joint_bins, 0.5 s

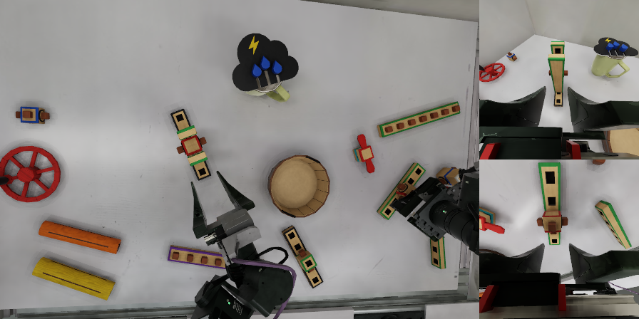R joints 1 98 67 -50 8 38, 309 -302 60, 15 -14 -98, -60 -80 2, 56. L joints -44 95 40 38 -67 -15, 374 171 135, 89 43 -12, 43 -90 -3, 46. Camera 449 208 702, -5 -17 -98, 4 -99 16

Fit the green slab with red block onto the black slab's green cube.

128 128 128 129 128 128 162 128 128 128 128 128 128 138
